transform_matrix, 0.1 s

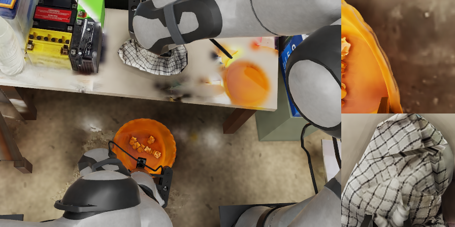R 491 -114 405, 0 0 -100, 100 -2 0, 32. L 219 -64 55, 34 -5 -94, -92 19 -35, 5. Camera -3 1 1234, 34 -15 -93, -5 -99 14
right matrix: 0.024 1.000 0.003 0.491 1.000 -0.024 -0.002 -0.114 -0.002 0.003 -1.000 0.405; gripper: 0.032
left matrix: -0.199 -0.918 0.343 0.219 -0.980 0.192 -0.054 -0.064 -0.016 -0.347 -0.938 0.055; gripper: 0.005

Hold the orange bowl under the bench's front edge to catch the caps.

right gripper: 0.000
left matrix: -0.196 -0.922 0.335 0.218 -0.981 0.183 -0.070 -0.062 0.003 -0.342 -0.940 0.052; gripper: 0.000
